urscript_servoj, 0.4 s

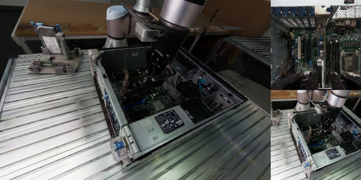R joints 71 -92 119 -119 -94 -109, 456 -41 174, 0 -9 -100, -100 1 0, 16. Camera 662 -234 415, -55 39 -74, 42 89 15
servoj([1.2348, -1.6119, 2.0727, -2.0783, -1.6484, -1.8958])
rq_move(210)

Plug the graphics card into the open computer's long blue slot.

servoj([1.2102, -1.5408, 2.1369, -2.2067, -1.6380, -1.9202])
rq_move(255)
